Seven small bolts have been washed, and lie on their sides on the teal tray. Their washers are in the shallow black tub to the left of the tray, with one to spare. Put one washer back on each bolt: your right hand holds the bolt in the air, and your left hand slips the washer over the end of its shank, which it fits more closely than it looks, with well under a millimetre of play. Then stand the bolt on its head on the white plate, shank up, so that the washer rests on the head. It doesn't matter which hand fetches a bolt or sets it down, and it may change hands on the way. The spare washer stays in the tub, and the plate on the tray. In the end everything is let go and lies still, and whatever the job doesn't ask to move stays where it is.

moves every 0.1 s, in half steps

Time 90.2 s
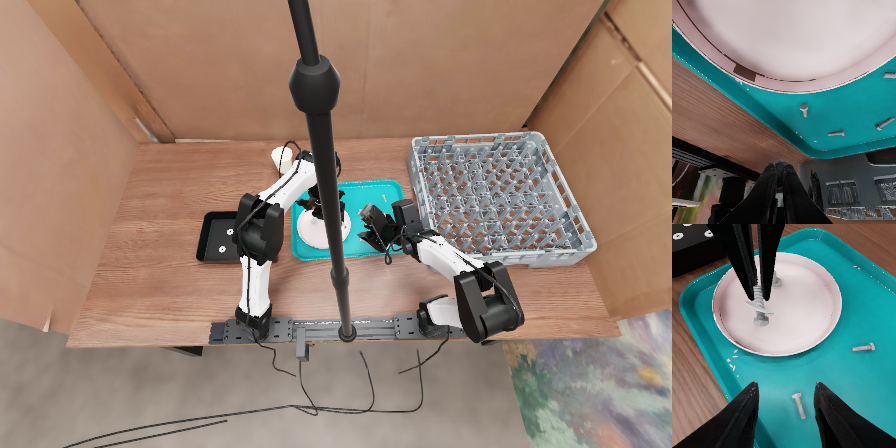C561 R521724369436564542555500584033 L502720373537590477548502588003

R541498533475508481500 L415524528527508544498
R535510537470510477500 L409528525526508545498
R542522537467514472500 L403534524524508546498
R546524539467518469500 L401538528525506548498
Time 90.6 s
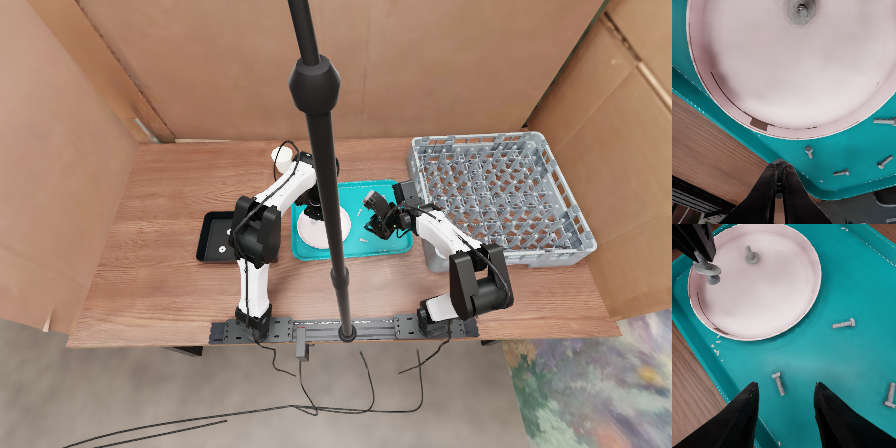C561 R526724374447579532559508580033 L492723376518598488551501586003

R548524543469522468500 L398540528525506548498
R550526541470522467500 L409554523520506544498
R549526537472524469500 L423560518515504536498
R541524525479520476500 L439552510509504528498
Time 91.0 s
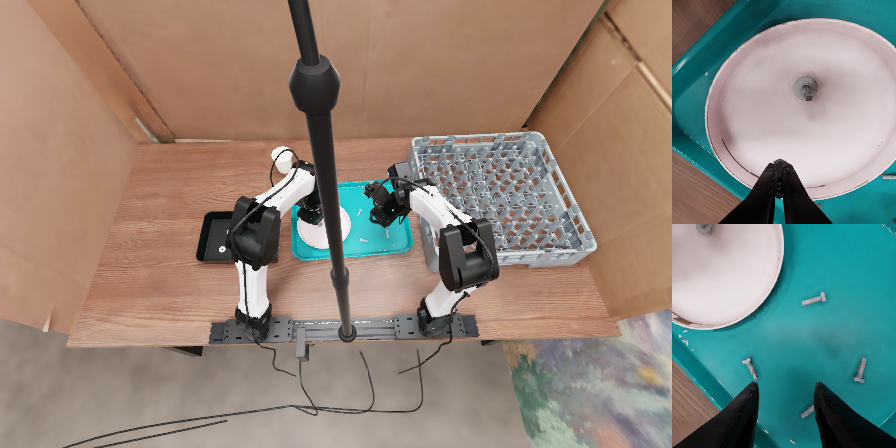C561 R531726381463590522566509574033 L482731380501600499553500585003

R540524524479522476500 L453548502503502519498
R539522519479522476500 L465546502500502514498
R539524522479522476500 L471546500498502511498
R532520512483518482500 L474540498497502509498
